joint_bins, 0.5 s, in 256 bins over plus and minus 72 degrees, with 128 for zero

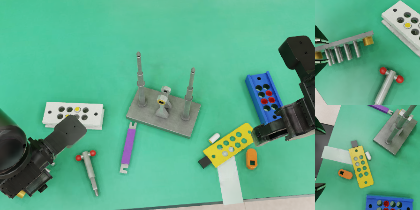R joints -41 -48 41 -97 -152 71 -82, 409 -188 196, 10 25 -96, 25 -94 -22, 75. L joints -101 51 -133 -110 107 56 39, 387 318 86, 22 26 -94, -68 -65 -34, 24. Camera 150 52 831, 47 -2 -88, -5 -100 0

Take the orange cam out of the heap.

113 143 167 163 124 100 124 114 119 126 118 117 52 124 54 74
